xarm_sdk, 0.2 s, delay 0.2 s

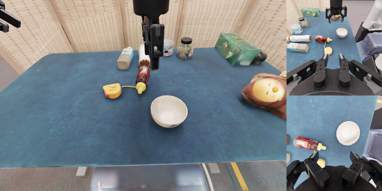R 403 4 197, -3 -2 -100, -97 -22 3, 85. L 389 353 298, 6 -74 -67, -100 -9 1, 30. Camera 105 -5 357, 69 8 -72, 9 -100 -3
right.set_servo_cartesian([402.9, 3.7, 197.1, 178.1, -0.6, -77.1])
right.set_gripper_position(850)
left.set_servo_cartesian([389.3, 352.8, 297.7, 179.2, -47.9, -84.4])
left.set_gripper_position(300)

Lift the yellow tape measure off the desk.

right.set_servo_cartesian([423.6, 61.8, 166.4, 177.6, -1.1, -74.9])
left.set_servo_cartesian([403.4, 365.7, 294.1, 178.2, -54.1, -84.4])
